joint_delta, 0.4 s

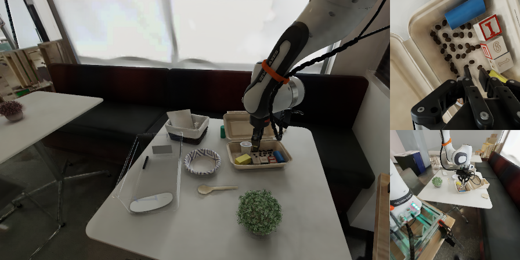R joints -6 31 -11 -128 13 158 -41, 504 -175 62, -1 -2 -100, -22 98 -2, 20. Camera 281 454 580, 55 -62 -56, -78 -63 -6

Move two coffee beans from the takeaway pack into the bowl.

R472518523510517508471501
